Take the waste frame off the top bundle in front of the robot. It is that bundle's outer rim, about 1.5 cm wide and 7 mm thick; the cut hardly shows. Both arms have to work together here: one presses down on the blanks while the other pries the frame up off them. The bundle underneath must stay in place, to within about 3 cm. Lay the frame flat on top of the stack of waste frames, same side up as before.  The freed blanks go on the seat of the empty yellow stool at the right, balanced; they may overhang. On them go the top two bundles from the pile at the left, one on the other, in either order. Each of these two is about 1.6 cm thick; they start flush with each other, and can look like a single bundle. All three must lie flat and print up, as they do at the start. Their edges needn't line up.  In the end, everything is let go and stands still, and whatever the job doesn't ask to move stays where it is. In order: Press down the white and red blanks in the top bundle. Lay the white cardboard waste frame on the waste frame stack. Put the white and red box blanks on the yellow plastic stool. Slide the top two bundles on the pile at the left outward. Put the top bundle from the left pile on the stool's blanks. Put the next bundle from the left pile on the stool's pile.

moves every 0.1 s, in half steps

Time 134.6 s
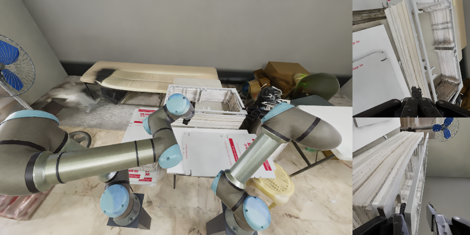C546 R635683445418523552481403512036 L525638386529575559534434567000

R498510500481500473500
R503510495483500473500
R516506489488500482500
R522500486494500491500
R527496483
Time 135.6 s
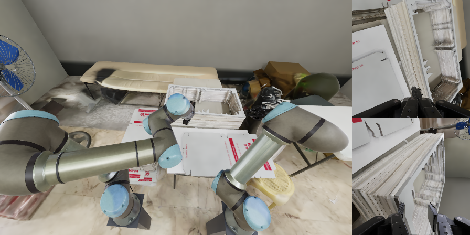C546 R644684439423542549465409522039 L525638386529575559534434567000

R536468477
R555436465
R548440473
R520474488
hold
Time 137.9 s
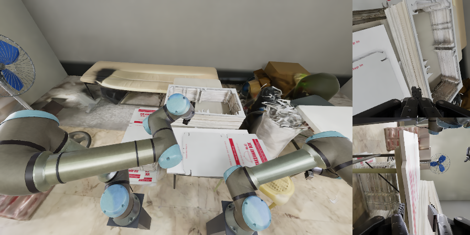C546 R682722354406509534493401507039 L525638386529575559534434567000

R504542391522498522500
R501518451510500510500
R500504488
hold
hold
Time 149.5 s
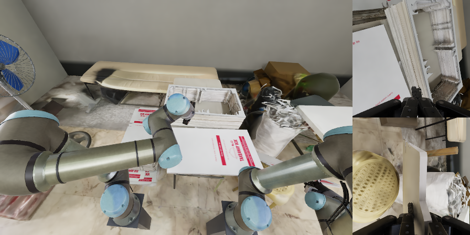C546 R707720326522564574518423561013 L525638386529575559534434567000

R495518485502500500490
R494524477
R494524477504500497490
R492524479
R492524479
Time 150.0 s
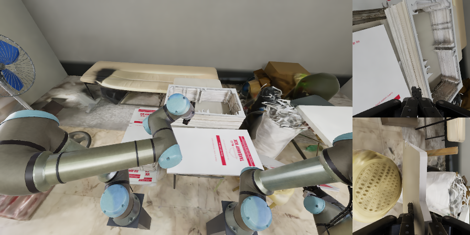C546 R706725321523562575518421559013 L525638386529575559534434567000

R492524479504500499490
R492526477
R492526479506500499490
R492526481506500499490
R492526481508500499490
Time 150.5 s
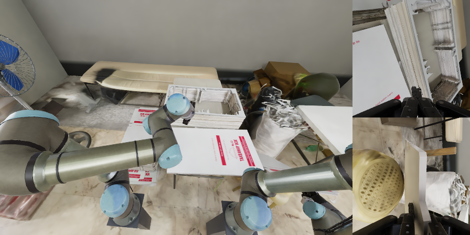C546 R704731317523559578517419556011 L525638386529575559534434567000

R492526481506500499490
R492526479506500499490
R492528479506500499490
R492528479508500499490
R492526481508500499490
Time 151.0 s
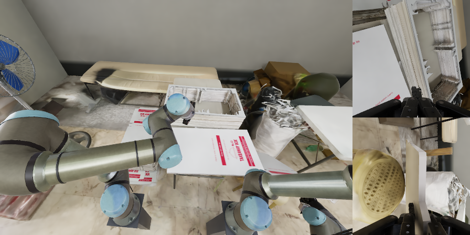C546 R703737312524554581516416552010 L525638386529575559534434567000

R495518487
R495520487506500499490
R495522487506500499490
R493528483508500499490
R495528483508500497490
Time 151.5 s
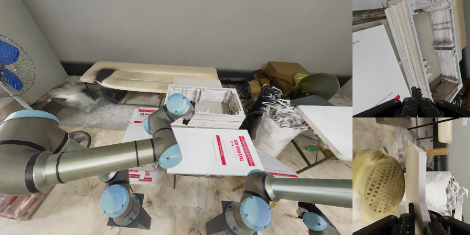C546 R702741309525549583514413547010 L525638386529575559534434567000

R494528481508498497490
R495528483508500499490
R495522487
R494524489506500499490
R494524487506498497490
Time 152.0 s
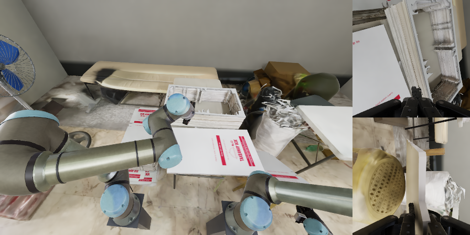C546 R701747305526545586513411543010 L525638386529575559534434567000

R493530485508500499490
R493528485508500499490
R493530485508500499490
R495530485508498497490
R496524489506500499490
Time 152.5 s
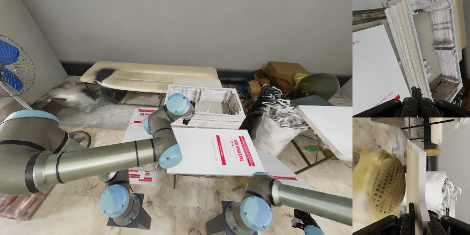C546 R700753302527539588511408538010 L525638386529575559534434567000

R496522491506500499490
R494524491508500499490
R494530487510500498490
R494532487508500499490
R494530489508500499490
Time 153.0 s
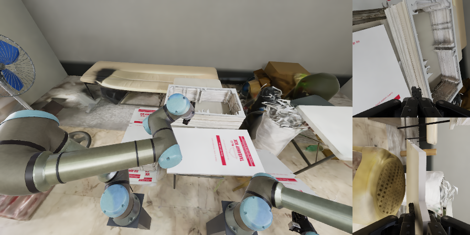C546 R699759299527533590509406532010 L525638386529575559534434567000

R494530489508498499490
R494522491506498499491
R495524493506500499490
R493526493506500499490
R492532491510500498490
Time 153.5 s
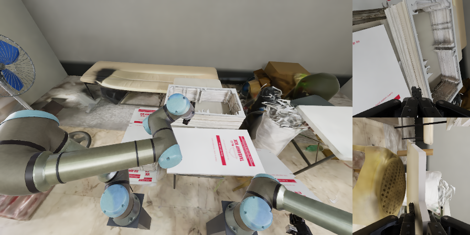C546 R698765297528528592508404527010 L525638386529575559534434567000

R494530491508498499491
R494532491508498499490
R494532491508500499490
R493524493506500501491
R493524493500500502519
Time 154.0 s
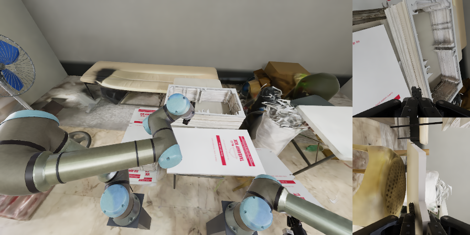C546 R698771295528523593506403522009 L525638386529575559534434567000

R495526493494498503519
R492534491492498503519
R492532491491498504511
R492532489491500504500
R492534489491500504500
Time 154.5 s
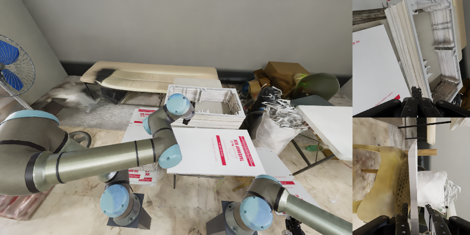C546 R697778292528529591508404528028 L525638386529575559534434567000

R490534490492498503500
R490534492491498504500
R493524493492498503500
R493526495492500503517
R493528495492498503517
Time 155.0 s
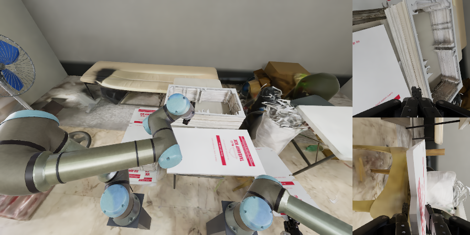C546 R697784290527535589510406534035 L525638386529575559534434567000

R493536493491498504516
R493536493489498506500
R493536495489500506500
R493534495489500504500
R491534496491498504500
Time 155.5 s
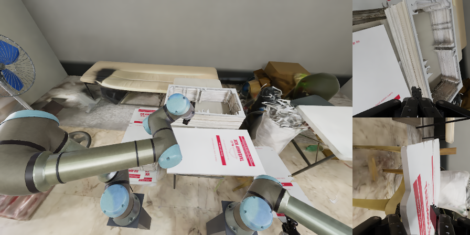C546 R696791288527544586512410542045 L525638386529575559534434567000

R491534496491498504500
R493536495489498506505
R493536493489500504505
R493536493489498504505
R493536493489498504500
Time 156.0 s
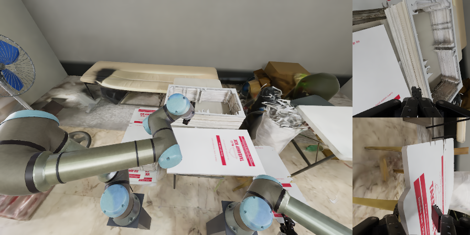C546 R696799286525551582514414549050 L525638386529575559534434567000

R493536493489498506500
R493536495489500506500
R493536493489500504500
R493528495491500504500
R483486462483498505500
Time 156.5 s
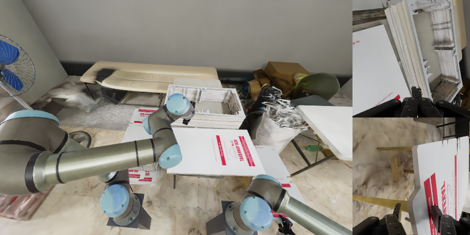C546 R695805284524559577517419556050 L525638386529575559534434567000

R475448429475498509500
R481404455477492506500
R497390507486484501500
R505380558491478498500
R506384566491476498500
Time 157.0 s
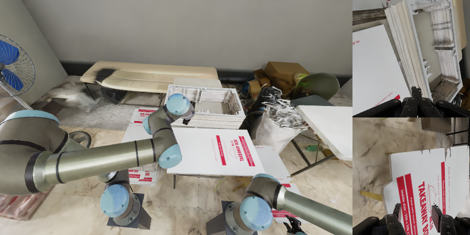C546 R693783283516568571512427567050 L525638386529575559534434567000

R500388575491476498500
R500390577493476497500
R493392581493476497510
R491394581493476497510
R485394582491476498510
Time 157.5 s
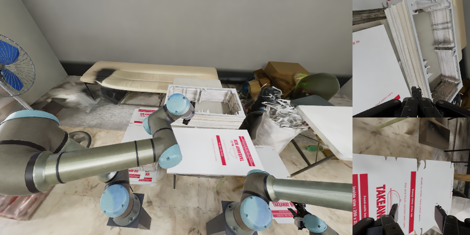C546 R693758301505572570497430572059 L525638386529575559534434567000

R482396581491476498500
R476396582491476498500
R473398582491476498500
R469398583491476496500
R466400582491476496500
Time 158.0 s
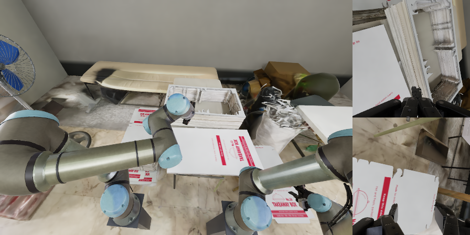C546 R688734320495576565481435574060 L525638386529575559534434567000

R462400578491476496500
R459400577491474498500
R453400576491474498500
R451402576491474496500
R444402573491474496500
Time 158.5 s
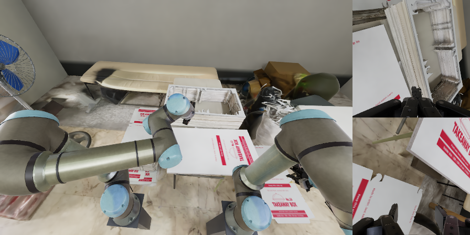C546 R678711338486579559465440572060 L525638386529575559534434567000

R444402569491474496500
R437402567491474496500
R435404565489474496500
R428404560489472496500
R427404556489472496500
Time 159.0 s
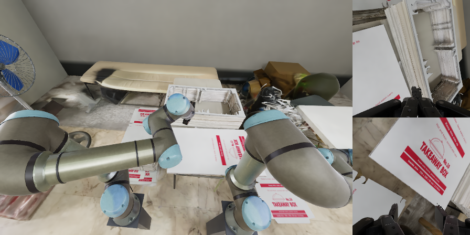C546 R664689353477584550448446567060 L525638386529575559534434567000

R422404551491470494500
R420406549491472494500
R414406542491470494500
R412406539489472496500
R445440522493480497500
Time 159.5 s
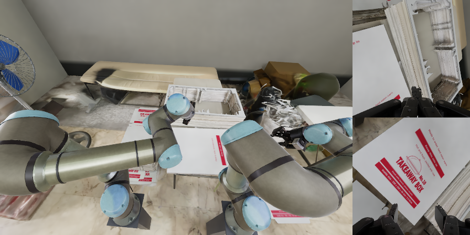C546 R646667364471588538432453557060 L525638386529575559534434567000

R477476508496492499500
R501504496
R499504496
R499504496
R499502496
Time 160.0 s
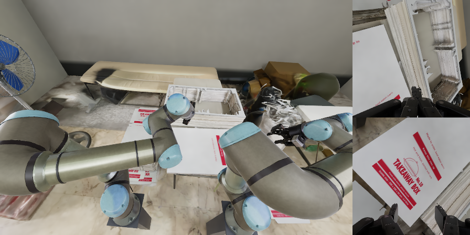C546 R644666365470588537431453556060 L525638386529575559534434567000

hold
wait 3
L498502502498498498500
L498510509495494497500
L497524517491486494500
L495538529486478490500
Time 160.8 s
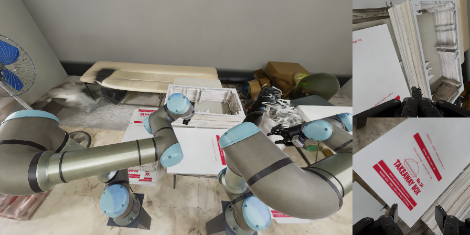C546 R644666364470588537431454556060 L525641388528577558529436571000

L491552538481470487500
L487564549479462484500
L482576556474456480500
L476588566472450479500
L464598572469444477500
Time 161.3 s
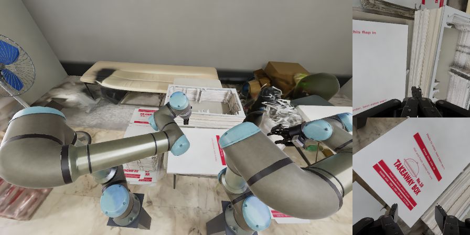C546 R644666364470588537431454556060 L521657399521584550495449586000

L457608575467436476500
L447616579464430472500
L438624581464426470500
L425630579464422470500
L415634577464420470500
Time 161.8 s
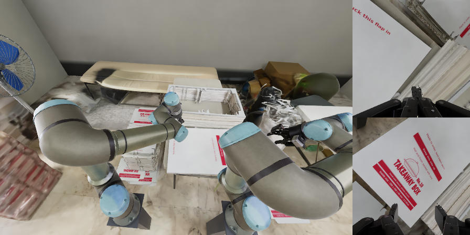C546 R644666364470588537431454556060 L508685417516592536439480577000

L403640571462416470500
L396640566462414470500
L389640557462412470500
L385636548462412470500
L381634538462412470500
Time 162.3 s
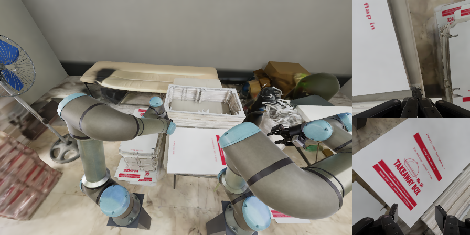C546 R644666364470588537431454556060 L484716430519596519403515521000

L379630528464412472500
L379624518465414474500
L382618510467418474500
L388612500467424474500
L395602495469428475500
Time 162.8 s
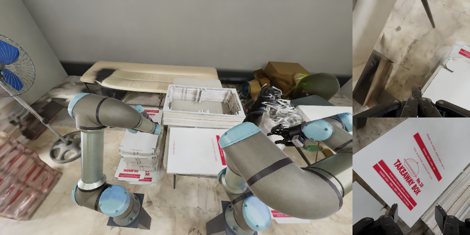C546 R644666364470588537431454556060 L457743433531595509417531453000

L404590487470434479500
L414580485474440480500
L426568483476448482500
L438558483481454485500
L450546485484464489500
